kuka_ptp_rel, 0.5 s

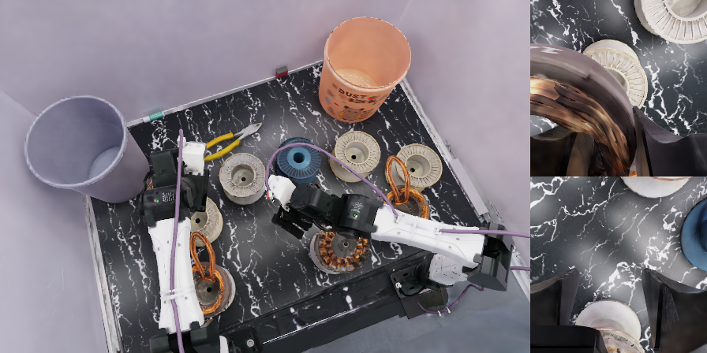R joints 50 95 77 -32 1 3, 276 24 160, 43 49 -76, 74 -68 -1, 60. L joints -8 104 106 -69 8 17, 382 237 212, 38 -20 -90, -45 -89 1, 34. Camera 122 145 1045, 29 -11 -95, -33 -94 0

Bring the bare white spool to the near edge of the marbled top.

R: PTP_REL {A1 -2.11, A2 15.22, A3 15.32, A4 0.93, A5 -3.43, A6 -3.33}
R: GRIP(70.5)
L: PTP_REL {A1 7.57, A2 -2.33, A3 -0.32, A4 -1.63, A5 0.83, A6 1.78}
L: GRIP(0.0)
